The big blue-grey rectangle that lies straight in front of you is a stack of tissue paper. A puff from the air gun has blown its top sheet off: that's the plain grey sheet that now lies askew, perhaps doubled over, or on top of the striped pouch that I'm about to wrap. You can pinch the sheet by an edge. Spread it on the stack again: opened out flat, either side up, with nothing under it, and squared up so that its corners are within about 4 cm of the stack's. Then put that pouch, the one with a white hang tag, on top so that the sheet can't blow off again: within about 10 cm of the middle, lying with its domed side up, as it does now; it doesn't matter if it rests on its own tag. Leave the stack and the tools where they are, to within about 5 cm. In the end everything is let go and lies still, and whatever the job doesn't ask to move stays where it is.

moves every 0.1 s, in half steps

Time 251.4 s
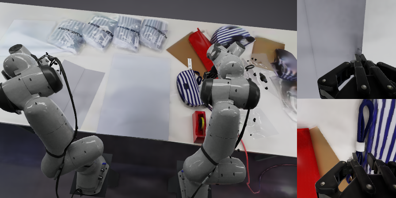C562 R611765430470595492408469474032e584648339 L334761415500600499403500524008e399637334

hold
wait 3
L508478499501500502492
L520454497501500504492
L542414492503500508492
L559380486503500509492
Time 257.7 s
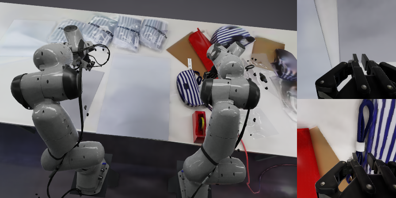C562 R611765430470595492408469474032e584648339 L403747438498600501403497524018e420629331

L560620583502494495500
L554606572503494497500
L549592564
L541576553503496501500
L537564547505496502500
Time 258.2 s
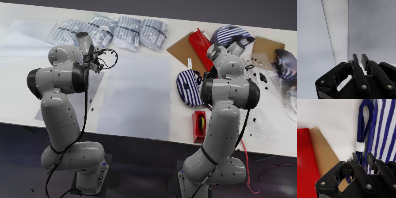C562 R611765430470595492408469474032e584648339 L413768448501600499403502523018e421642346

L531550540505496502500
L524540534506496504500
L518528528503496503500
L512518523503496503500
L507512521504496505500
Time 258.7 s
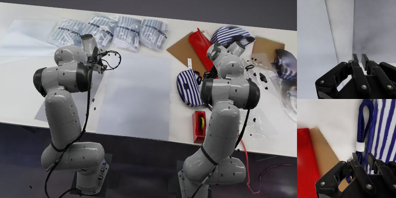C562 R611765430470595492408469474032e584648339 L417774452502600500403502523018e422647350

L505506515504496505500
L505504513503496503500
L504504511503496503500
L503504509503498503500
L503504508
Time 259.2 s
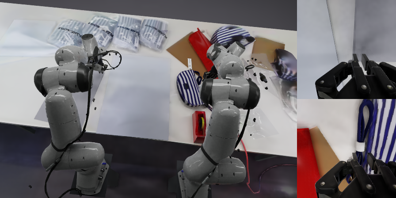C562 R611765430470595492408469474032e584648339 L417774453502600500402501522018e422647351

L500504506
L497502503
L494502502
L494500500
L496500499
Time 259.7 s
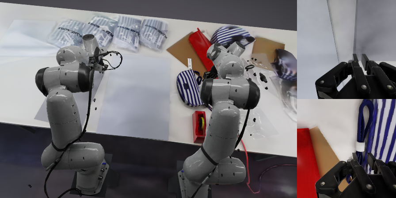C562 R611765430470595492408469474032e584648339 L418775454501600501402500521018e423648351

hold
hold
hold
L494500494499498503500
L490500489497498503500
L489504485
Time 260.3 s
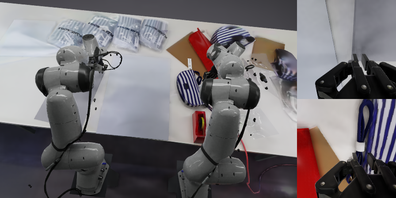C562 R611765430470595492408469474032e584648339 L417775453500600501402499521018e423648351

L488506479
L491510480
L495510480
L499514484
L500518487
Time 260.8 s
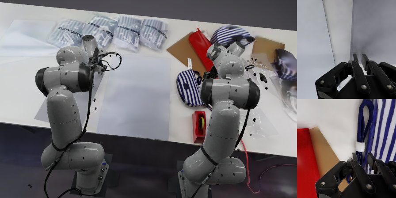C562 R611765430470595492408469474032e584648339 L416776452499600500402499521018e423648351

L501520489
L501520489
L499514490
L499508492
L499504492
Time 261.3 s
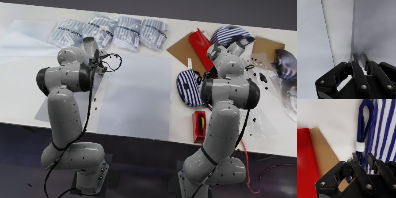C562 R611765430470595492408469474032e584648339 L416779452499600500402499521018e423649352

L499500492
L499500492
L499500492
L499500492
L499500492
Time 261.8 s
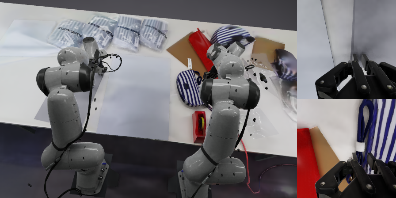C562 R611765430470595492408469474032e584648339 L416780452499600500402499521018e423649352

L500498494
L501496496
L501496496
L499494498
L499494498
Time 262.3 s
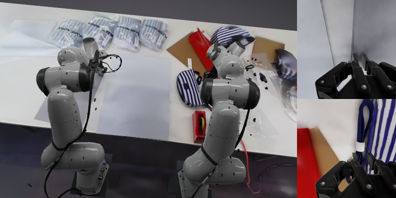C562 R611765430470595492408469474032e584648339 L416780451499600500402499521018e423649352

L499494498
L499496498
hold
hold
hold
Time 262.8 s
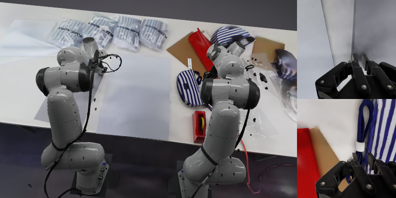C562 R611765430470595492408469474032e584648339 L415779451499600500402499521018e423649352

hold
hold
hold
hold
hold
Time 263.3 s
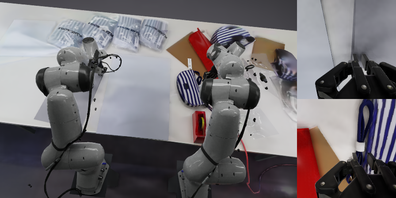C562 R611765430470595492408469474032e584648339 L415779451499600500402499521018e422649352

hold
L504500499
L506500498
L506500498
L504500499
L504500499500500500482
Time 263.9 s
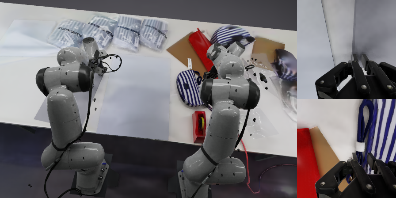C562 R611765430470595492408469474032e584648339 L416779451499600500402499521017e423649352

L502500499500500500482
L502500499500500500484
L502500499500500500492
L500498500500498500492
L500498500500498500492
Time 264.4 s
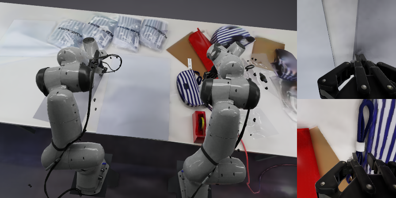C562 R611765430470595492408469474032e584648339 L416779451499600500402499521008e423649352

hold
hold
hold
hold
hold
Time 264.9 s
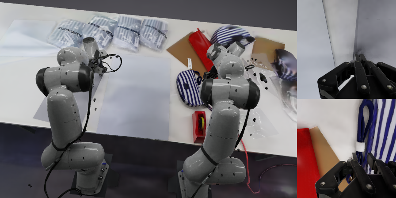C562 R611765430470595492408469474032e584648339 L416779451499600500402499520008e423649352

hold
hold
hold
hold
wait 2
L498482501
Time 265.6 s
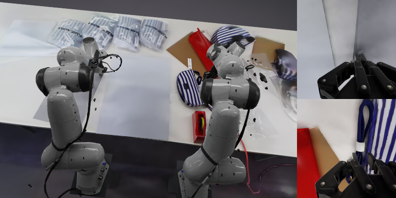C562 R611765430470595492408469474032e584648339 L416779451499600500402499520008e423648351

L494466500
L490444501
L487428498
L484430497
L484438497
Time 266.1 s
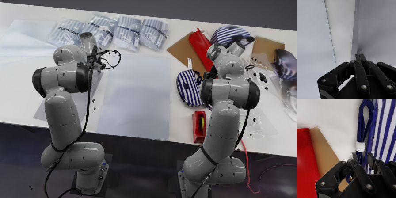C562 R611765430470595492408469474032e584648339 L415770452499600501402499519008e422645349

L488460496
L490476495
L494492496
L494500496
L494502496
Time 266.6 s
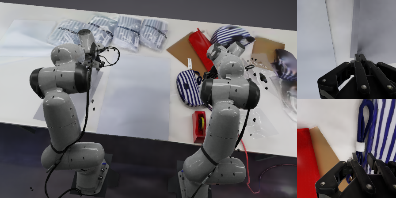C562 R611765430470595492408469474032e584648339 L414765452499600501402499519008e422642346

L495502498
L495500498
L496500499
hold
hold
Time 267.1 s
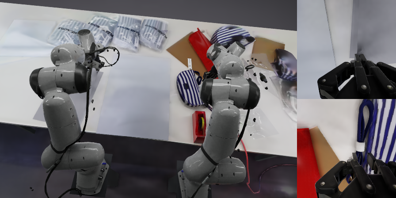C562 R611765430470595492408469474032e584648339 L413765451499600500402499519008e422642346

hold
hold
hold
hold
hold
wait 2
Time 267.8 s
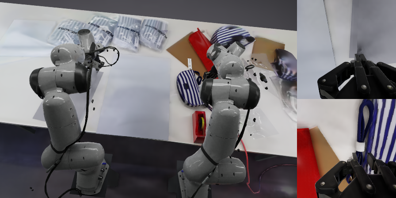C562 R611765430470595492408469474032e584648339 L413765451499600500402499520008e422642346

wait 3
L491482503
L479462505501502502492
L455426511502502506492
L439396512503502508492
L413380517501502510492
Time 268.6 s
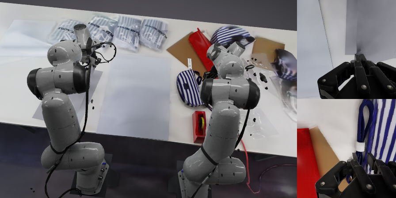C562 R611765430470595492408469474032e584648339 L407755453497600501402497521008e421640345

L393376520502502512492
L371394525502502512492
L356414530501502510492
L345450536501502510492
L339478542501502510492
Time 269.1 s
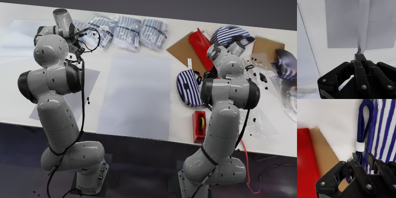C562 R611765430470595492408469474032e584648339 L382735457492600503403492521008e415639343

L337520549499502511492
L338550553499502511492
L347584554499502511492
L356606555499502511492
L371626555501502510492
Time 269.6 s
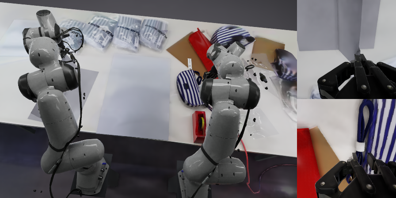C562 R611765430470595492408469474032e584648339 L354743462488599502403488521008e405652351

L381640553502502512492
L409646548503502509492
L429650545503502509492
L451624542505502509492
L464598538507502508492
